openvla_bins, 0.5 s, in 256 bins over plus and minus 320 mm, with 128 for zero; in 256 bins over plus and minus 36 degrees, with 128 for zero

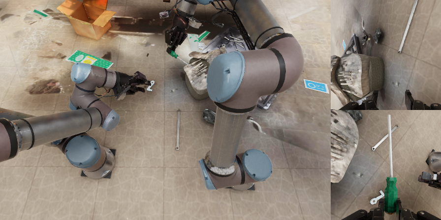R 25 -282 900, -33 75 57, -68 23 -69, 21. L -93 -110 900, 72 8 69, -62 53 58, 46. Camera 935, 1 -46 -89

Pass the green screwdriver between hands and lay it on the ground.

110 165 143 122 108 191 0 128 128 128 128 128 128 133
